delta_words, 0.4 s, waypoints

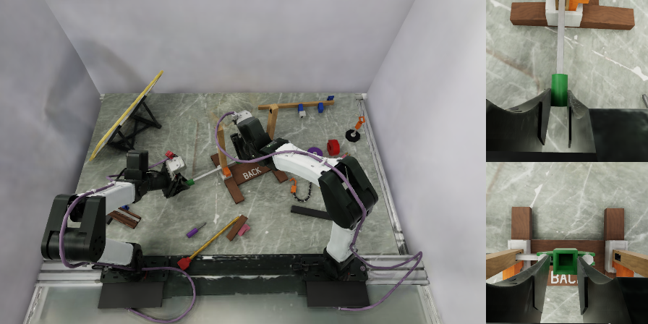R 16 862 560, -32 69 65, 88 -3 47, 35. L -184 908 456, 79 48 38, 46 -4 -89, 20. Camera 963, 1 86 51, 100 -1 0

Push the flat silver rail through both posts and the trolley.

R right 1 up 1 away 1 tipaway 0 close 1 L right 18 up 2 away 11 tipaway 1 close 20
